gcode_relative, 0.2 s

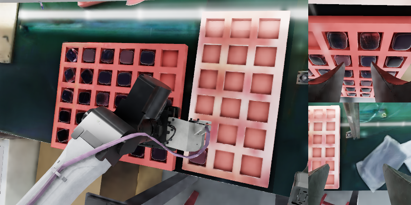R 269 -252 307, 82 -1 -57, -2 -100 -2, 87. L 277 111 79, 4 -1 -100, -100 0 -4, 42. Camera 319 -169 723, 1 40 -92, 12 -91 -40

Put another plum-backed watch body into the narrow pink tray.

T2 G91 G1 X14.9 Y24.4 Z0.0 A-0.1 B-0.2 C0.1 S40.5
